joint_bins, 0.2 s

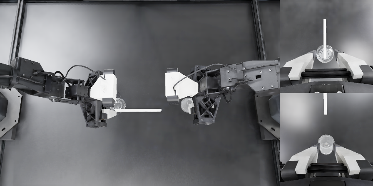R joints -2 -7 43 0 41 -1, 6 -156 88, 0 22 -98, 100 0 0, 32. L joints 0 3 45 0 4 0, 5 66 75, 1 -62 -79, -100 -1 0, 46. Camera -173 -12 789, 29 1 -96, 0 -100 -1

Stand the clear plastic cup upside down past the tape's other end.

128 155 120 127 133 129 114 129 148 120 122 140 134 171
